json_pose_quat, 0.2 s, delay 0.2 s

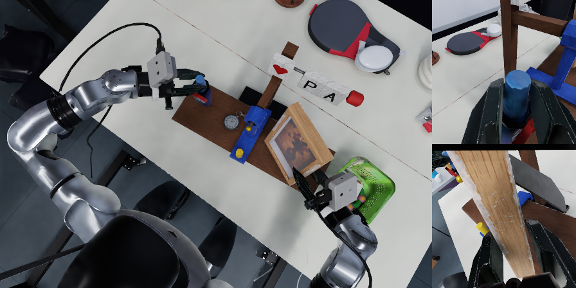R 312 -136 214, 40 86 -31, 87 -46 -17, 27. L 334 142 241, 70 -67 -25, -69 -72 -3, 21. Camera 137 -44 833, 18 13 -98, 59 -81 0
{"right": {"position": [0.312, -0.136, 0.214], "rotation": [0.359, -0.717, -0.376, -0.464], "gripper": 0.027}, "left": {"position": [0.334, 0.142, 0.241], "rotation": [0.216, 0.730, -0.307, 0.572], "gripper": 0.021}}

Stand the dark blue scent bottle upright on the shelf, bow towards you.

{"right": {"position": [0.324, -0.126, 0.188], "rotation": [0.454, -0.714, -0.322, -0.425], "gripper": 0.000}, "left": {"position": [0.336, 0.143, 0.238], "rotation": [0.214, 0.731, -0.309, 0.570], "gripper": 0.000}}
